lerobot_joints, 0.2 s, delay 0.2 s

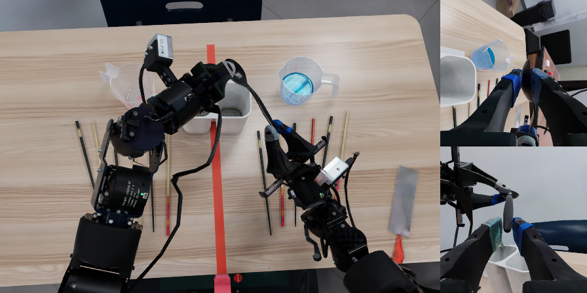R joints 9 24 -38 51 26 23 69, 330 -94 212, 75 48 46, 61 -77 -21, 9. L joints -26 -4 18 82 -69 17 42, 418 -24 247, 65 -67 -36, -6 -51 86, 8. Camera 140 7 754, 28 -2 -96, -5 -100 1
{"right_j1.pos": 9.3, "right_j2.pos": 23.9, "right_j3.pos": -38.0, "right_j4.pos": 51.1, "right_j5.pos": 26.0, "right_j6.pos": 23.3, "right_j7.pos": 69.3, "right_grip.pos": 10, "left_j1.pos": -25.9, "left_j2.pos": -3.6, "left_j3.pos": 18.0, "left_j4.pos": 81.8, "left_j5.pos": -69.1, "left_j6.pos": 17.0, "left_j7.pos": 41.8, "left_grip.pos": 8}

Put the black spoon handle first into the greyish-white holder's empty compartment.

{"right_j1.pos": 9.3, "right_j2.pos": 24.0, "right_j3.pos": -37.9, "right_j4.pos": 51.0, "right_j5.pos": 26.4, "right_j6.pos": 23.2, "right_j7.pos": 69.6, "right_grip.pos": 0, "left_j1.pos": -26.8, "left_j2.pos": -4.7, "left_j3.pos": 20.1, "left_j4.pos": 81.2, "left_j5.pos": -71.2, "left_j6.pos": 17.1, "left_j7.pos": 39.8, "left_grip.pos": 0}
